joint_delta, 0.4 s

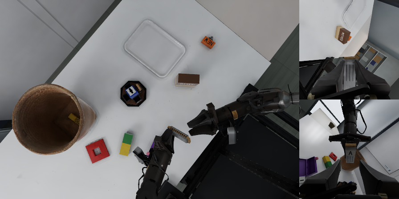R joints 49 66 -17 -24 -48 -33, 187 -12 266, 46 89 -2, 59 -29 75, 44. L joints -17 72 -46 -70 55 -25, 237 54 255, 21 -84 -50, 58 -31 76, 26. Camera 335 44 938, 5 -6 -100, -77 -64 0

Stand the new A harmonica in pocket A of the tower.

R494501497496483500500 L500500500500500500474
